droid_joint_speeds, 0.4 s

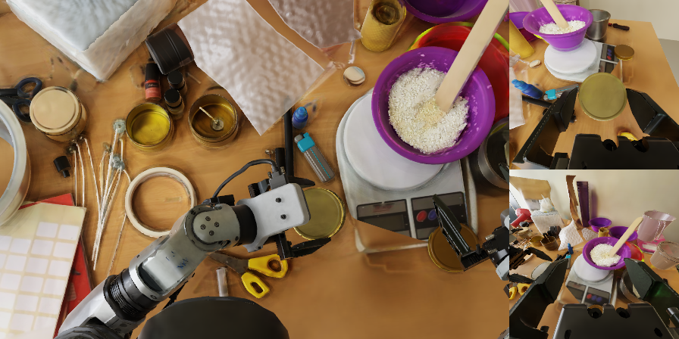R joints -7 -21 -58 -36 5 53 79, 237 -277 179, 88 36 -30, 38 -93 -2, 82. L joints -39 18 -39 -19 -14 53 -31, 230 -104 71, 17 -85 -50, -98 -20 2, 70. Camera 105 -20 954, 21 -1 -98, -4 -100 0

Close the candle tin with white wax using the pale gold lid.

[0.00, 0.00, 0.00, 0.00, 0.00, 0.00, 0.00, 0.00, -0.15, -0.11, -0.07, 0.12, 0.02, 0.18, 0.04, 0.64]
